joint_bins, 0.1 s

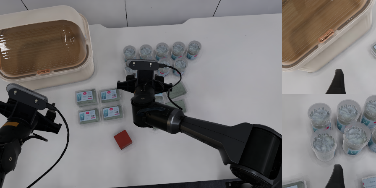R joints 55 117 -83 -58 52 96, 389 -12 172, 71 -8 -70, -13 -99 -1, 64. L joints -3 59 -37 -1 25 32, 300 293 259, 73 -3 -68, -39 -84 -37, 65. Camera 85 28 845, 34 -3 -94, -9 -100 0

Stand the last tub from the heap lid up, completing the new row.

128 126 136 132 126 123 165 128 128 128 128 128 128 169
